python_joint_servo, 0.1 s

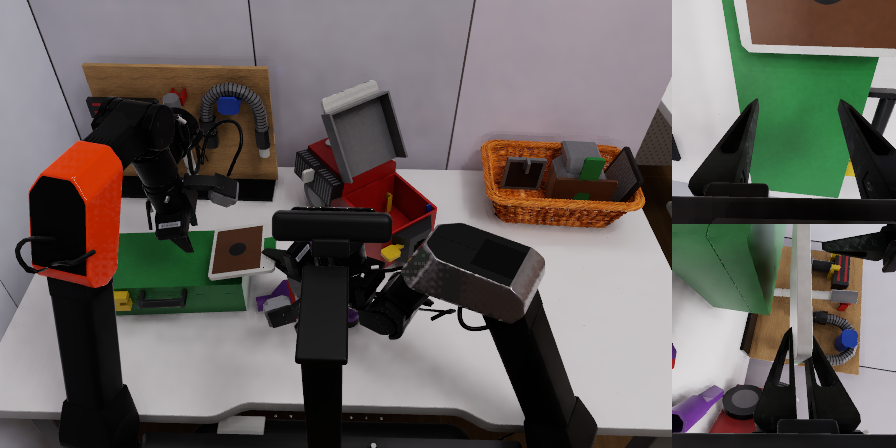R joints 59 121 -51 -60 -5 -98, 283 108 115, 53 84 -13, 0 16 99, 7. L joints -13 107 -106 78 -5 70, 301 252 136, 11 -14 -98, -99 -7 -11, 56. Camera -385 -19 859, 70 2 -71, 3 -100 0
right.servo_j([1.032, 2.103, -0.887, -1.041, -0.081, -1.702])
right.gripper.move(0.007)
left.servo_j([-0.219, 1.872, -1.846, 1.364, -0.086, 1.226])
left.gripper.move(0.056)

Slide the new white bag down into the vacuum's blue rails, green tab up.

right.servo_j([1.034, 2.099, -0.887, -1.052, -0.075, -1.694])
right.gripper.move(0.000)
